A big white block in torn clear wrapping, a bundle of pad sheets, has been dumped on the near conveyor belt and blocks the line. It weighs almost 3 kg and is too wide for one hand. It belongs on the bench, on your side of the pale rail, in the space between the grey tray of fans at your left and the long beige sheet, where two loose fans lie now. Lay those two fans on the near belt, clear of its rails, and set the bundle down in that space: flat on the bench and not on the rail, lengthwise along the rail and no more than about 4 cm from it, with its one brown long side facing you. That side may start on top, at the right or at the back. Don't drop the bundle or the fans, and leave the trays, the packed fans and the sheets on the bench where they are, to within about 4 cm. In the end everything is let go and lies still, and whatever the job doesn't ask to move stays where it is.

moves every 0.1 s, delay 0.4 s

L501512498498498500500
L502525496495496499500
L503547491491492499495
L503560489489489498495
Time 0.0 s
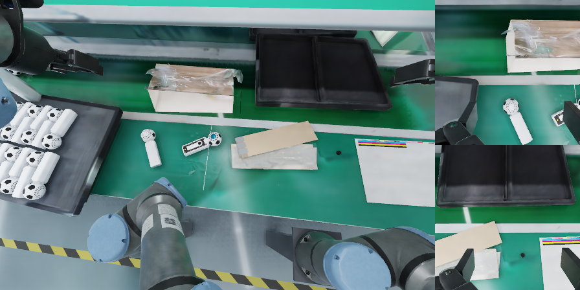C568 R592590318506588546599499490088 L411589336505588548599501489087

L504573487487487498492
L505576487486487498500
L506579486485487498493
L505579486485486498500
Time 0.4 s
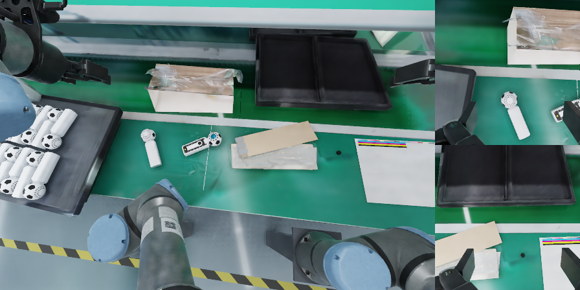C568 R592590318506588546599499490088 L411599334503591541600499496085

L505578486486486498493
L505578486486486498500
L506574485487488498494
L505569486487488498500
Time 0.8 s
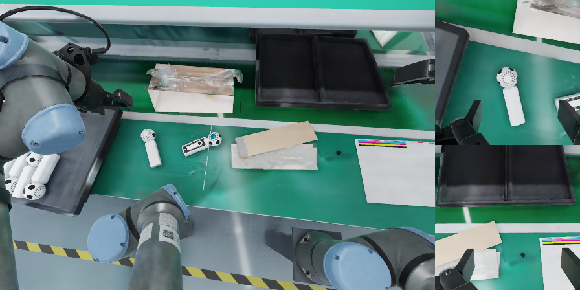C568 R592590318506588546599499490088 L413626329499597525599497512077

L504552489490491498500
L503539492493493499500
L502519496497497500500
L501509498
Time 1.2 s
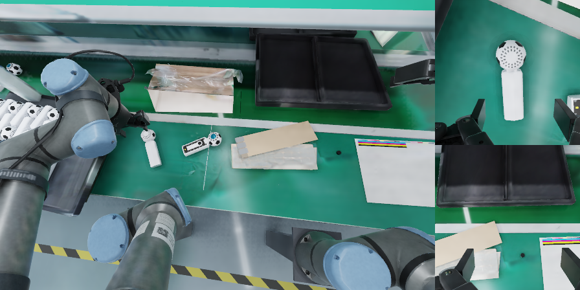C568 R592590318506588546599499490088 L415654324499600508596499529070

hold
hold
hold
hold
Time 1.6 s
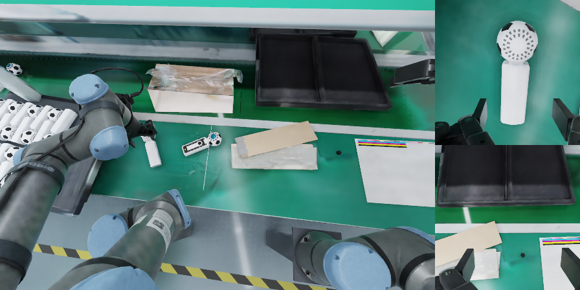C568 R592590318506588546599499490088 L416666321500600500593500536069

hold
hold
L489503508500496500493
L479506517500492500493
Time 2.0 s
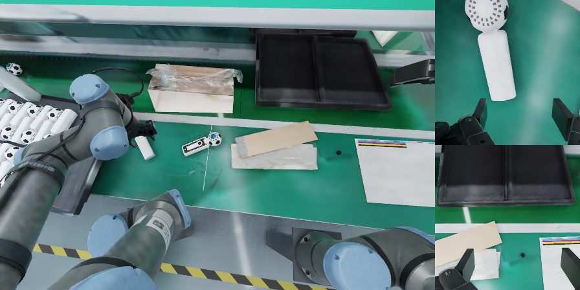C568 R592590318506588546599499490088 L416667321500600500593500536069

L466520527500488500485
L463533530500487500491
L474543520500491499492
L489543509500496500500
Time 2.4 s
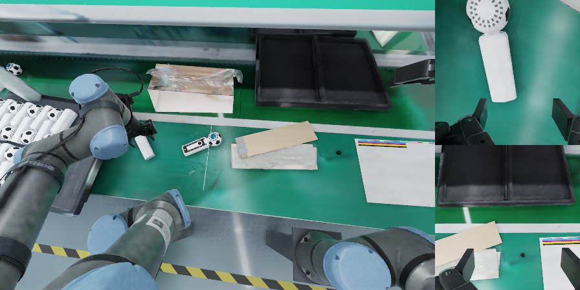C568 R592590318506588546599499490088 L414667323500600500592500539066

L501536499
L501529499
L501516499500500499460
L500508499500500499460
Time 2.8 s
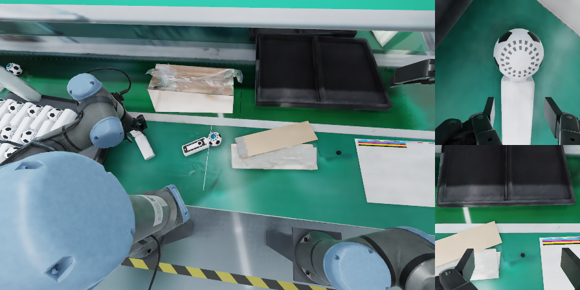C568 R592590318506588546599499490088 L403678331500600500586500550054

L500501499500500500460
L500501499500500500460
L501498498500500500460
L501500499500500500460
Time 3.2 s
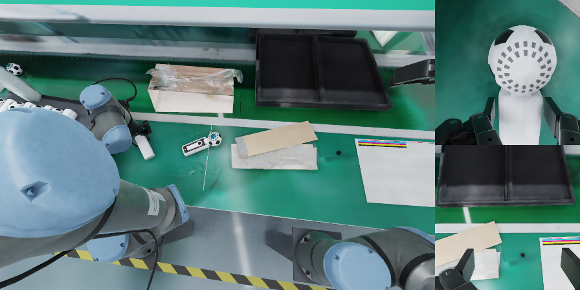C568 R592590318506588546599499490088 L403688331500600500586500550048

L501498498
hold
hold
L501490501
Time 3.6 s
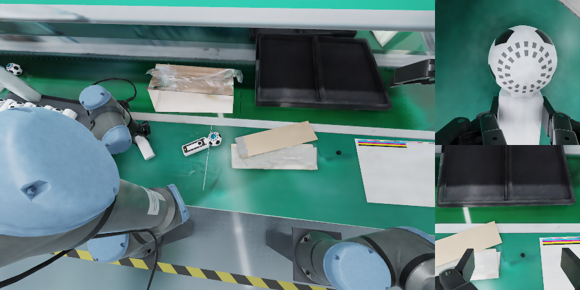C568 R592590318506588546599499490088 L403687331500600500586500550043

L502479503
L505467521504502497490
L507464535508505494490
L507462557513507489490
L505462566515507487490
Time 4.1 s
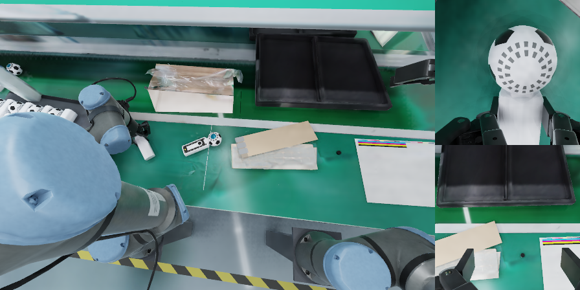C568 R592590318506588546599499490088 L404685331500600500586500550043

L495471575516505486490
L488481575516503486490
L473495574513499487490
L466502572511496487490
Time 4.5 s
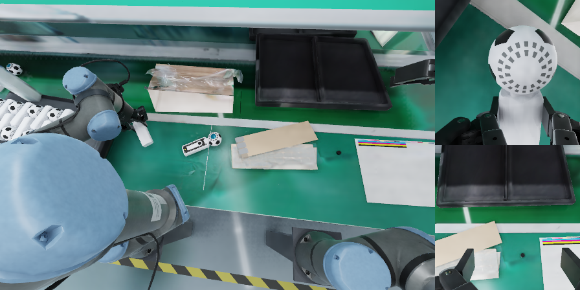C568 R592590318506588546599499490088 L406673345509599511589487545043

L456511568506492489490
L453514566504490490490
L448517562499485494490
L447517560496483495490
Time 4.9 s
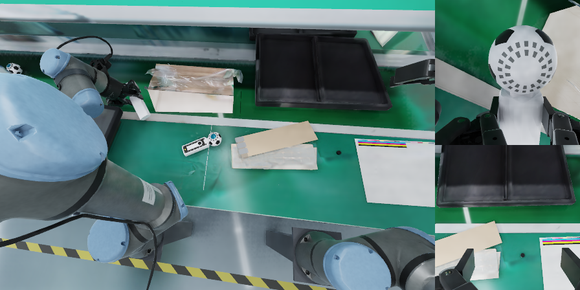C568 R592590318506588546599499490088 L402666369525593527586466538043

L445516558491479498490
L443515557488477500490
L442514556483473504490
L442514555479471506490
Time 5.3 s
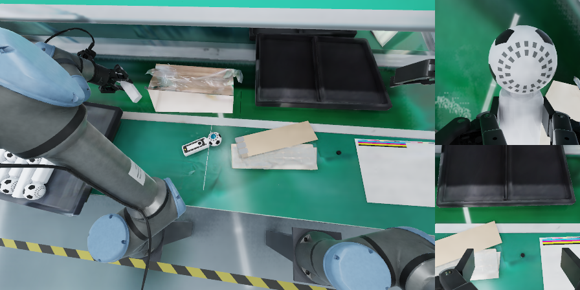C568 R592590318506588546599499490088 L383671395531588535575454548043

L445515549476469509490
L448517544474469511490
L462517530479477510490
L474517522485484507490
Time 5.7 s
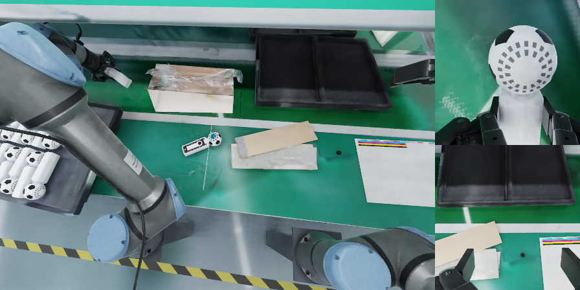C568 R592590318506588546599499490088 L365676413522593531560462571043

L489520508493493503490
L494522506497497502490
L499516500499500500525
L500509501500500500525
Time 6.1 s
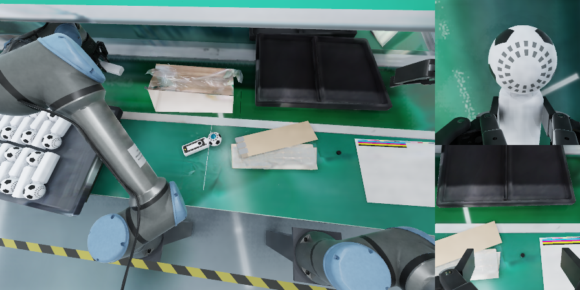C568 R592590318506588546599499490088 L346681430503600506531493595043

L501502500500500500525
L500501500500500500520
L500501499500500500507
hold
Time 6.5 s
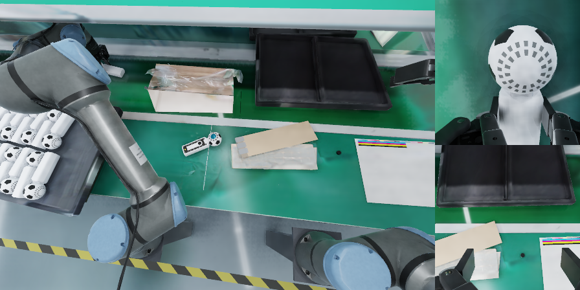C568 R592590318506588546599499490088 L343688432500600500525500597045

hold
hold
hold
L500487500
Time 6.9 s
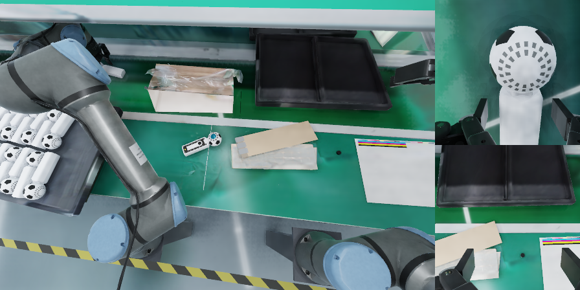C568 R592590318506588546599499490088 L343688432500600500525500597068

L501476500
L507472499501499500500
L512478498503497501500
L528491492511489502500
L539500487518483504500
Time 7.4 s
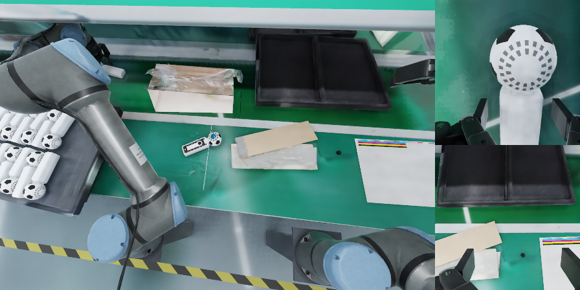C568 R592590318506588546599499490088 L343687432500600500525500597068

L555502473523476504500
L560498465524474504500
L560491452521473501500
L555486447519476500500
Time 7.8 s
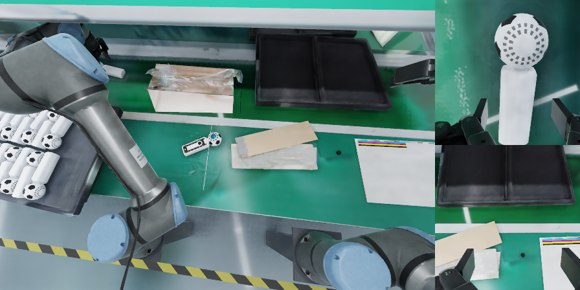C568 R592590318506588546599499490088 L349680430498600508518493598068

L548481440513479498500
L545481437510482497500
L541481435505485495500
L541483433503487495500
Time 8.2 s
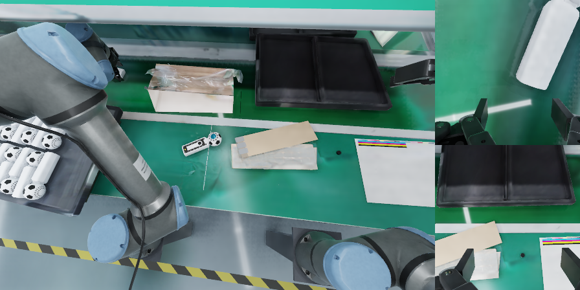C568 R592590318506588546599499490088 L369680417488594533487466593068

L543485433500490495500
L545487434499492495500
L549491436496495494500
L551494438494497494500
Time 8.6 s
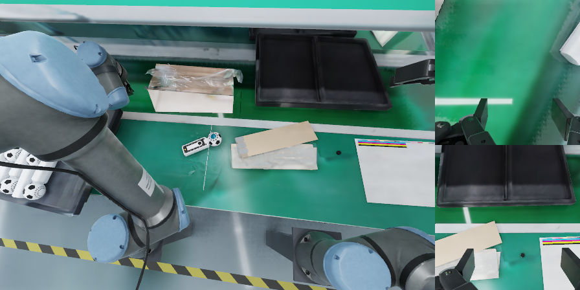C568 R592590318506588546599499490088 L384674397484590540468457584068

L556497441492499495500
L559498444491500495500
L563499449490502496500
L565499453489503496500
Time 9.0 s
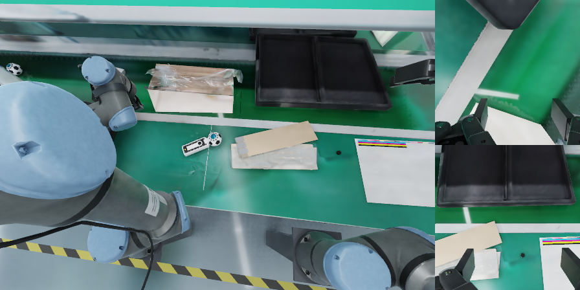C568 R592590318506588546599499490088 L402669371486592536455462581068

L569499457489505497500
L571499461489505497500
L573497467490506497500
L575497470490506497500
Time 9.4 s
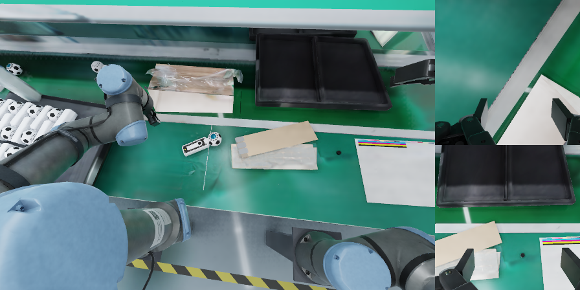C568 R592590318506588546599499490088 L423668351492596525454474585068

L570496474490506498500
L565497478491506499500
L550497484493505499500
L541498488494504499500
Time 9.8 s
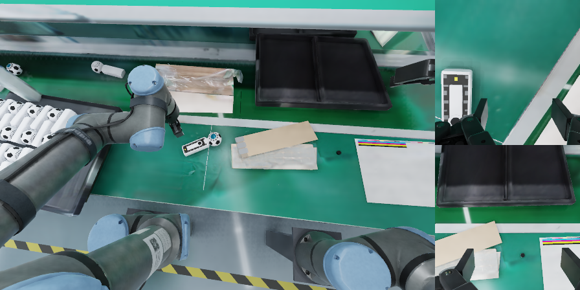C568 R592590318506588546599499490088 L449667337497599512459488590068

L522499493497502500500
L510500497
hold
hold
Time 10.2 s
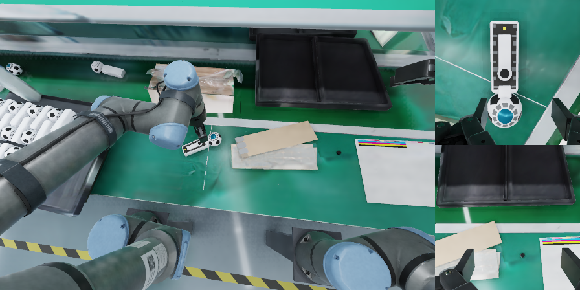C568 R592590318506588546599499490088 L471666330500600502465498594068

hold
L494509497
L488517494
L482532491
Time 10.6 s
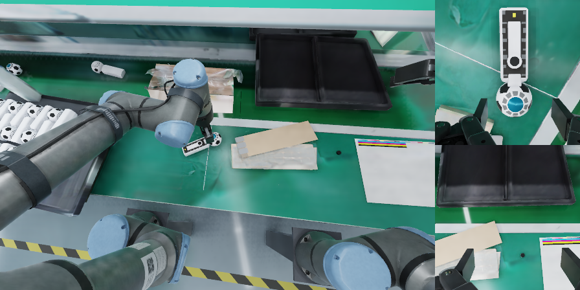C568 R592590318506588546599499490088 L475666329500600500466499594068

L481540490
L487541493
L494535497
L500527500
L500523500
